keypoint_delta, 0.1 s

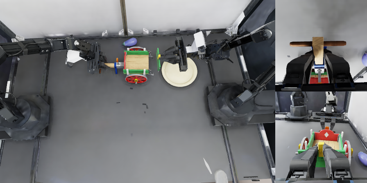R 97 656 370, -100 1 -8, -8 -5 100, 9. L -153 756 378, 46 89 -1, 1 0 100, 15. Camera 810, -1 95 31, 100 1 0

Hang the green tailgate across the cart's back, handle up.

R495510506499495509500497491 L500500500500501485500501515
